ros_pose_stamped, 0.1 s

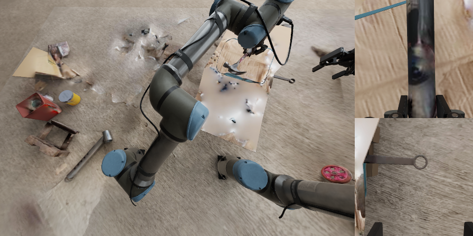R 460 -626 325, 3 9 -100, -31 -95 -9, 88. L 647 -350 264, 26 -22 -94, -64 -77 0, 34. Camera 70 -1 764, 30 5 -95, 8 -100 -3
right_pose: {position: {x: 0.4602, y: -0.6261, z: 0.3252}, orientation: {x: -0.986, y: 0.158, z: -0.010, w: 0.046}}
right_gripper: {position: 0.0876}
left_pose: {position: {x: 0.6466, y: -0.3504, z: 0.2641}, orientation: {x: 0.926, y: -0.334, z: 0.163, w: 0.059}}
left_gripper: {position: 0.0344}

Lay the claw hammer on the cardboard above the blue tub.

right_pose: {position: {x: 0.4601, y: -0.6261, z: 0.3252}, orientation: {x: -0.986, y: 0.158, z: -0.010, w: 0.045}}
left_pose: {position: {x: 0.6461, y: -0.3596, z: 0.2359}, orientation: {x: 0.926, y: -0.338, z: 0.160, w: 0.062}}
left_gripper: {position: 0.0000}
